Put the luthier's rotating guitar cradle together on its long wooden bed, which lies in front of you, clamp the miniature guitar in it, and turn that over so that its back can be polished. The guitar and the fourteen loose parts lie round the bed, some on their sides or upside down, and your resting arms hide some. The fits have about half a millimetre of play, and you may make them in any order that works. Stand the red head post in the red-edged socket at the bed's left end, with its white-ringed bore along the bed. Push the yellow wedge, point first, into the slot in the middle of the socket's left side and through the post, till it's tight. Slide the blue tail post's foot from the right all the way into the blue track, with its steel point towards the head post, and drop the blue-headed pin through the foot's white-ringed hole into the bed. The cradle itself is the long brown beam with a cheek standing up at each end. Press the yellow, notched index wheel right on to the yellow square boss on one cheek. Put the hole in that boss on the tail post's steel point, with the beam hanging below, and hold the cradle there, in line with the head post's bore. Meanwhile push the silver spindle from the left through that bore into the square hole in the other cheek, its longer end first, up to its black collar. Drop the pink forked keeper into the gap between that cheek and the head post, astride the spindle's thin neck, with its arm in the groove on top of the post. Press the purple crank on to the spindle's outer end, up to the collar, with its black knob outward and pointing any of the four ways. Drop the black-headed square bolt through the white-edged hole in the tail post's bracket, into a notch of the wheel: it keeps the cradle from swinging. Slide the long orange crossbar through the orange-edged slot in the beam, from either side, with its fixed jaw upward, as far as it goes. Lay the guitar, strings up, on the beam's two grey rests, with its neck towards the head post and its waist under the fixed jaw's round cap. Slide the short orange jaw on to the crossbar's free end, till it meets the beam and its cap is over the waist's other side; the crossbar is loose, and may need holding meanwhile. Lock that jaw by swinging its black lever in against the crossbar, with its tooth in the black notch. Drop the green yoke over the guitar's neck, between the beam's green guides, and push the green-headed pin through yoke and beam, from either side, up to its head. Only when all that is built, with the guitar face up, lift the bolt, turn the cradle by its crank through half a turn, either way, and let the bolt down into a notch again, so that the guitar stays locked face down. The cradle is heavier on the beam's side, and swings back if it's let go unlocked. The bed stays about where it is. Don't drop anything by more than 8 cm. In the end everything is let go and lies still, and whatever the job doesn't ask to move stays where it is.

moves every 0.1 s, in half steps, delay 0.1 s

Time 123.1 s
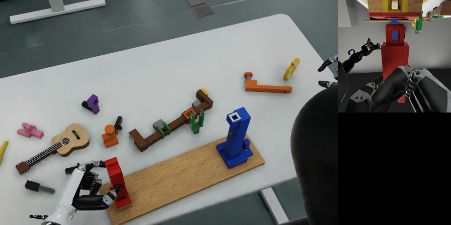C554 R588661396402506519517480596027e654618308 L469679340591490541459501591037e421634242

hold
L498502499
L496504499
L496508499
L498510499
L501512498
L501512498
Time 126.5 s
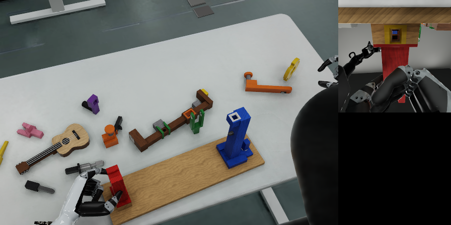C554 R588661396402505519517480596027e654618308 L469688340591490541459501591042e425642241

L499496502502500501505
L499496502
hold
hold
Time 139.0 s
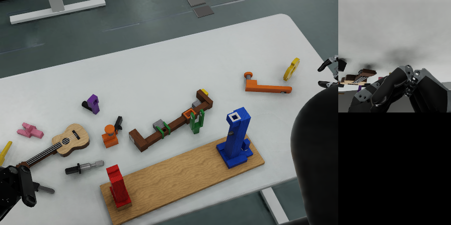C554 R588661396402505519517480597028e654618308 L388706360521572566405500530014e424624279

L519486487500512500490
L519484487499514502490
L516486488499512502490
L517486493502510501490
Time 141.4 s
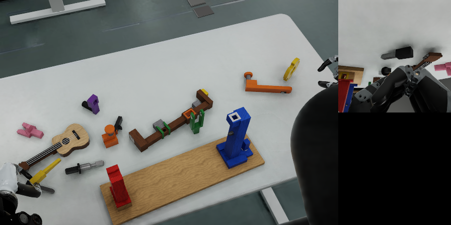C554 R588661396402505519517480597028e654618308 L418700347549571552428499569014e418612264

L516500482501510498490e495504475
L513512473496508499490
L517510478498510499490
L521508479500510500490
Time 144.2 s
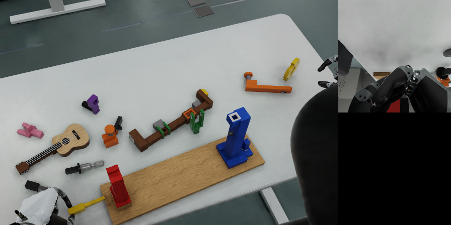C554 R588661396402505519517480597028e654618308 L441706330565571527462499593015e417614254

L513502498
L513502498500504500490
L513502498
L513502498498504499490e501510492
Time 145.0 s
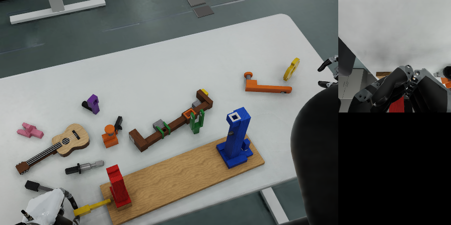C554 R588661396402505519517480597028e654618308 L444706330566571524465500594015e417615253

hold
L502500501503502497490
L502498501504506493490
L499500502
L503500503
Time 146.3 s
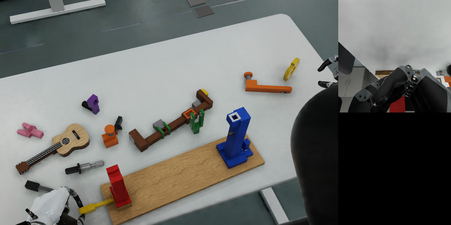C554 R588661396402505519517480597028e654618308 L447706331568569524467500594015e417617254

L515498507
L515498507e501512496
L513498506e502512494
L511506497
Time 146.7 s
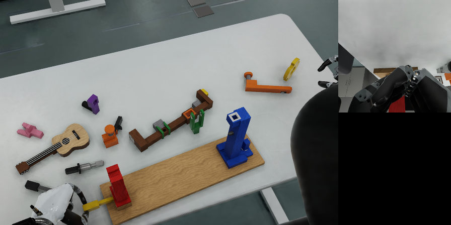C554 R588661396402505519517480597028e654618308 L449706333568569524468499595015e417618254

L513504500
L516502503
L518500504
L518500504
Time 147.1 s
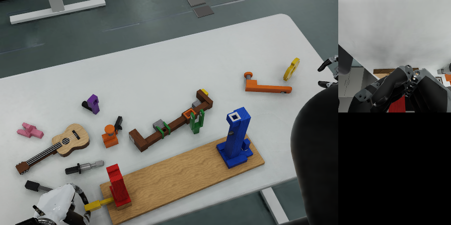C554 R588661396402505519517480597028e654618308 L450706333568569524467499594015e417619254

L518500504
L516500503
L516500503
L516500503
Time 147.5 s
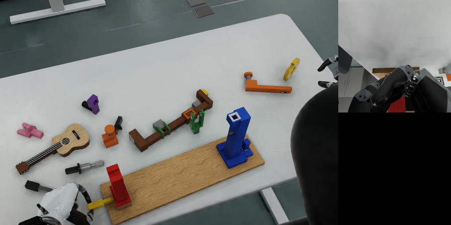C554 R588661396402505519517480597028e654618308 L452706334568569524467499594015e417620255

L518500504
L518500504
L518500504
L518500504
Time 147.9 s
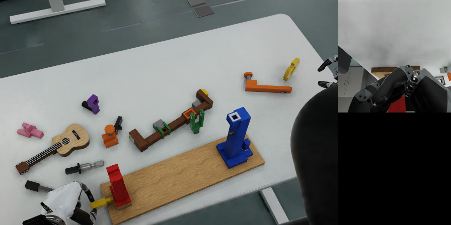C554 R588661396402505519517480597028e654618308 L454706334568569524467499594015e417621256

L516500503e501512496
L512500502e502512494
L509502497
L509500499
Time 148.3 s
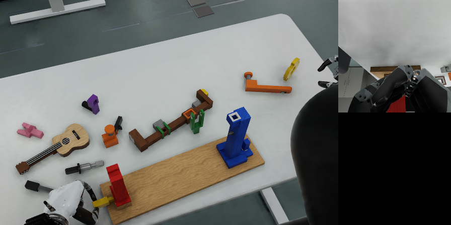C554 R588661396402505519517480597028e654618308 L455706335568569524467499594015e417622256

L509500499
L509500499
L509500499
L506500500
L504500499
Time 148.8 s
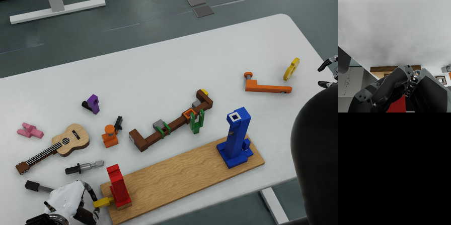C554 R588661396402505519517480597028e654618308 L456707335568569524467499595015e418622256

L504500499
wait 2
L506500502
L508500502
L510500503
L510498503
L510498503
L511498504
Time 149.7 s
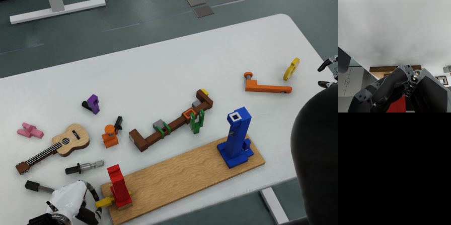C554 R588661396402505519517480597029e654618308 L456707335568569524467500594015e418623256

L509498505
L505498504
L503498503
hold
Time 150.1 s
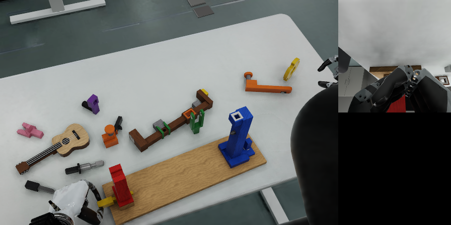C554 R588661396402505519517480597029e654618308 L457707335568569524467500595015e418623256

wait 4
R500500500500500500540 L501498503500500500523
R500500500500500500540 L501498503500500500523
R500500500500500500540 L501498503500500500514
R500500500500500500527 L493500502499498502505
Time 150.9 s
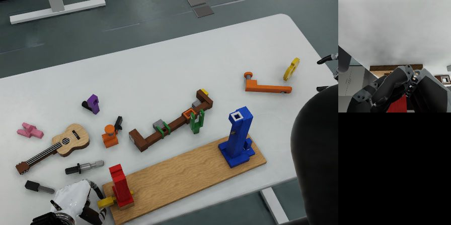C554 R588661396402505519517480597070e654618308 L459707335569568523468500595027e418623257

R500500500500500500512 L494500500
L496500501
hold
hold
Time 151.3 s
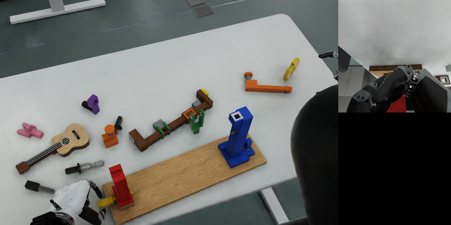C554 R588661396402505519517480597087e654619308 L458707335569569523468500595028e418623256

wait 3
R502508507498504499500 L492490499503498499500
R504516514494506498500 L485480500505498497500
R503518516494506500500 L484476499506498495500
R503518518494506500500 L482476498506496495500
R501514511 L488484498
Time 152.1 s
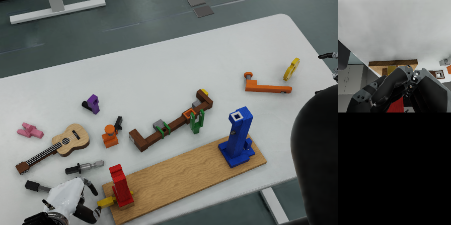C554 R589664399403507523521484596087e653620309 L455703336570566527466498594029e417621254

R502512513496504499500 L489486503505498497500
R505516518492506498500 L489484507508496494500
R504518520492506499500 L484484510510494495500
R504518520494506500500 L485484508508494494500
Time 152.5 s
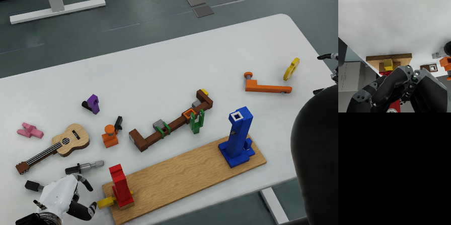C554 R590667402404509526525488596087e652622310 L453699337571563532464494593029e417619253

R504520520494506500500 L485484508508494494500
R504518520492506498500 L485484508508494496500
R502510513494504498500 L490490505505496497500e501508484
R502508513496504499500 L488488505505496497500e502506482
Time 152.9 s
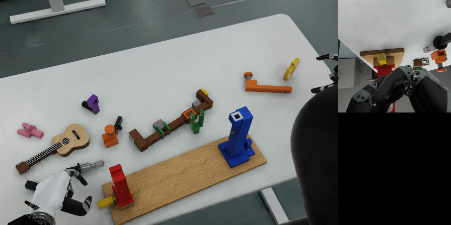C554 R592671406405511530529493595087e651625312 L451694340572558539460489591029e417618251

R505514518494506498500 L485496495502496494500
R504518520494506500500 L480484502506496495500
R502516520494506500500 L477482505505494497500
R502516520494506500500 L477482505506494495500
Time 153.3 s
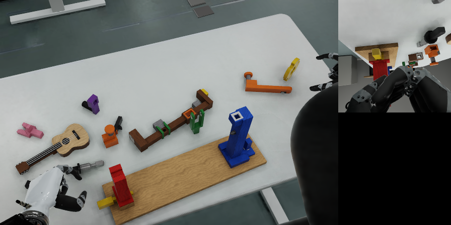C554 R593674409407514534533496594087e650627314 L448691341573554543457488589029e417618248

R502514520494506498500 L479480506508496496500
R502516520494506498500 L480482504507496498500
R501512515496504501500 L482486503505496497500
R501514515494504500500 L482484503505496497500
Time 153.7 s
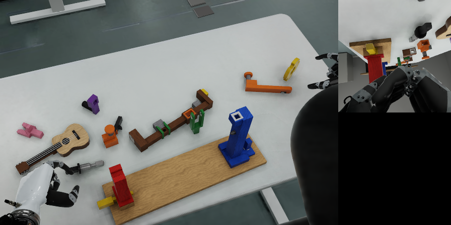C554 R594677413409516537538500593087e648629316 L444687342573549547454485587029e417617247

R503516518492506499500 L480482504506496495500
R500514519494506500500 L479480506508496496500e503504484
R498516518494506500500 L480482504508496496500e504506482
R500518519494506500500 L481496494502494492500
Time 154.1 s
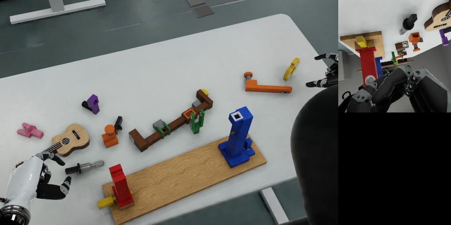C554 R595681417411518541542505590087e645631319 L440682344573544553451481585029e417616245

R500516519494504500500 L479488500504494493500
R500516519492506499500 L480482502508496496500
R500512515494504500500 L483486501505498497500
R500512515496504501500 L482486503505496497500
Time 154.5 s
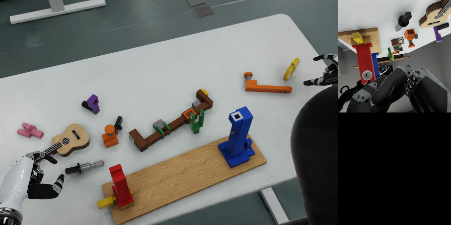C554 R595684420412521543545509589087e643633321 L437679345573539556447480583029e418616243

R505516518494506498500 L481482507508496496500
R502516520492506499500 L481480507508496496500
R502514520494504500500 L482482505506496495500
R502514520494504500500 L482480505506496494500
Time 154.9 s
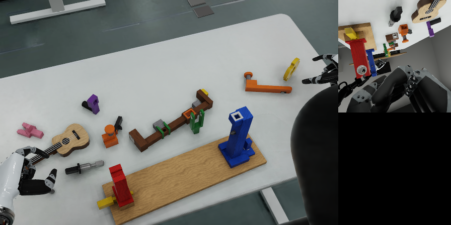C554 R597688424414523546549513586087e640635324 L433674346573533560444477580029e418615243

R504516520494506500500 L481480507508494494500
R502514520494506500500 L482482505508494496500e501508490
R501514517494504498500 L484486503505496497500
R500512515496504499500 L488500498501498496500
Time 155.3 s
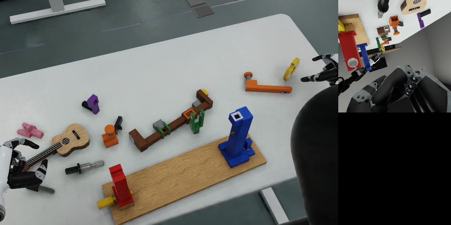C554 R598691428416526548553516584088e637636326 L430669348572527564441474576029e418615242

R498512512496504501500 L491490503504498495500
R496512511496502501500 L492488506506498495500
R498510512496502499500 L492490504503498497500
R499508510496502499500 L492492504503496497500
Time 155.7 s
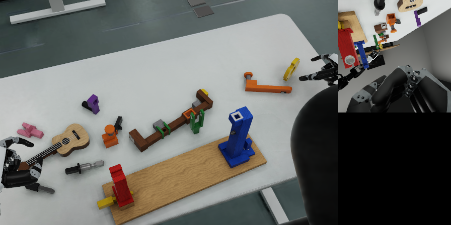C554 R598693430417528549555519582088e634638329 L428667349571523566439474575029e418615241

R498506508496502499500 L492490504
R498506508 L492492504503498499500
R498506508497502501500 L492492504504498499500
R498506508 L493492502
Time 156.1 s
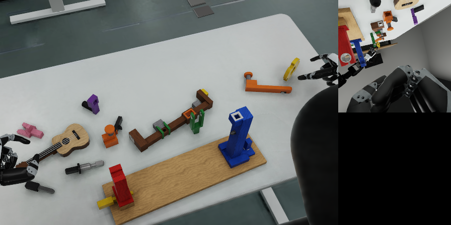C554 R599695432418529550556520580088e631638330 L426664350570521568437473573029e418615241

R498506506496502499500 L495494503503500499500
R498506506 L495494503503500497500e502510492
R498504508 L495494503e502510492
R498504506498500499500 L497506497499498497500
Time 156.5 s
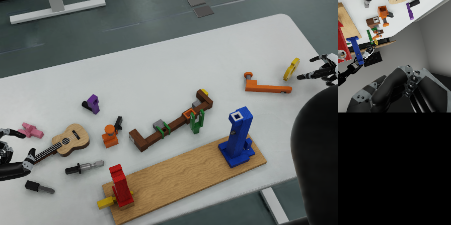C554 R599696433419531550557522579088e629639331 L425662351570518569437472572029e418616241

R498504506497502501500 L496498501501496498500
R498506506497502501500 L495494503
R498506506496502499500 L497494503503500499500
R498504508 L495494503503500499500
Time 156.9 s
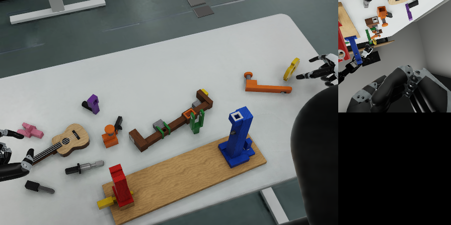C554 R599698434420532551559523578088e627639333 L424661351570517570435472571029e418616240

R498504508 L495494503503498497500
R497502503 L497496501
hold
hold
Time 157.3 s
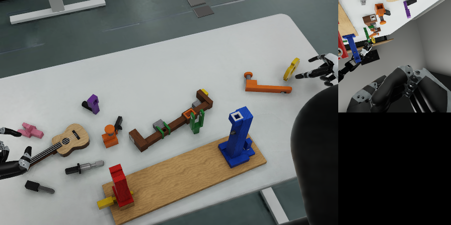C554 R598698435420532551559524577088e625640333 L423660351569515571434472570029e418616240

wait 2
R495504503
R492506506
R487508506
R487508506
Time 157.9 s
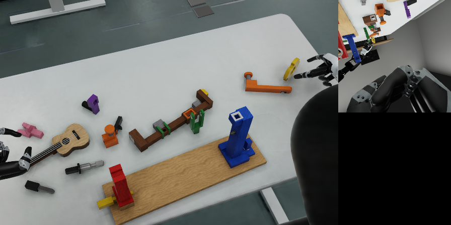C554 R597699436420532551559523577088e624640334 L423660351569515571434472570029e418617240

R486508504
R486508504
R487508506
R487508506
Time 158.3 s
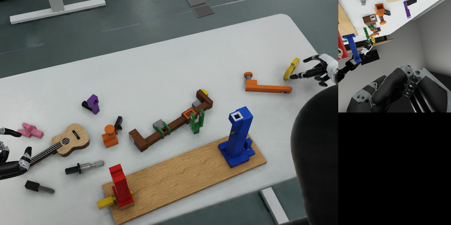C554 R596701437420532551559523577088e621641335 L423660351569515571434472570029e418617240

R487508506
R487508506
R486508506497500501500
R486508504
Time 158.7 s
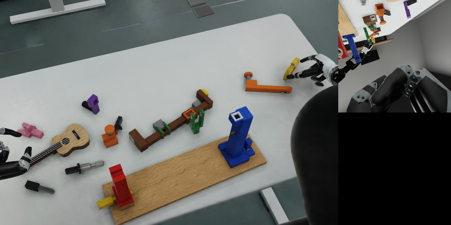C554 R594702438420532551559524577088e617642336 L423660351569515571434472570029e418617240

R491504503
R496502501
hold
hold
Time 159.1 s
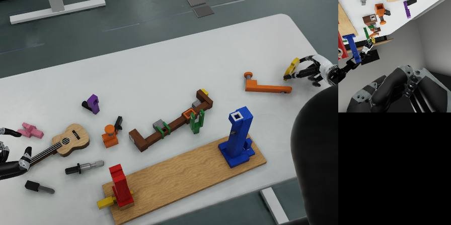C554 R592703439420532551559524577088e615642337 L423660351569515571434472570029e418617240

hold
R500500500502500501460
R500500500500500500460
R503502499500500500460
R502500501500500500460
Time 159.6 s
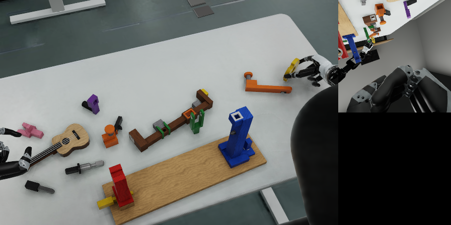C554 R592703439420532551559524577075e615642337 L423660351569515571434472570029e418617240

R502500501500500500460
hold
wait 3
R486490498509492490490
R474480496519484479490
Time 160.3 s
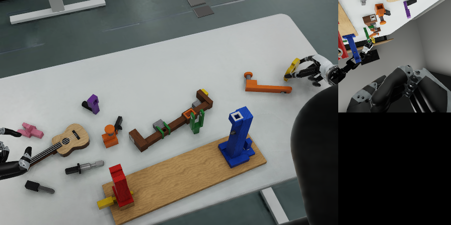C554 R591702439420533550558520579075e616642337 L423660351569515571434472570029e418617240

R468468488520478477490
R466462483517474478490
R467456479515472480490
R466454476515472480490
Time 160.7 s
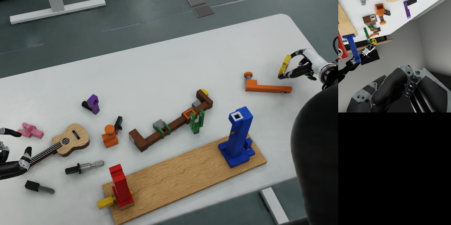C554 R583695435417541539543501590075e622639336 L423660351569515571434472570029e418617240

R461450477515472480490
R456450473513472479490
R448448471513472479490
R443446467514472477490
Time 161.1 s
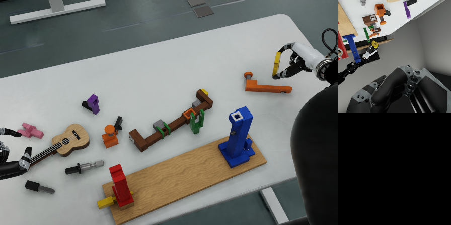C554 R574687430418550527525489596075e627633335 L423660351569515571434472570029e418617240

R443450469511476478490
R445454470510478482490
R453464475509482486490
R453468477509482484490
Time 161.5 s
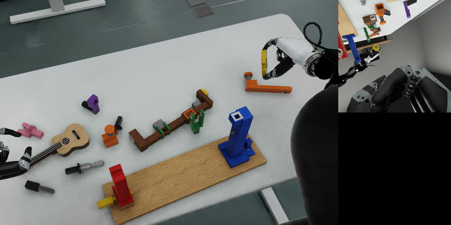C554 R563679423422561518506479598075e628627336 L423660351569515571434472570029e418617240

R445468474510478480490
R456472480509482486490
R454474481511482485490
R448476479513478479490
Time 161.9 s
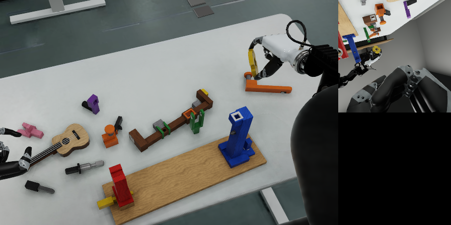C554 R554673419429569512490473596075e626624338 L423660351569515571434472570029e418617240

R436474477514474477490
R440478479516474476490
R437482474516472478490
R438484472515472480490
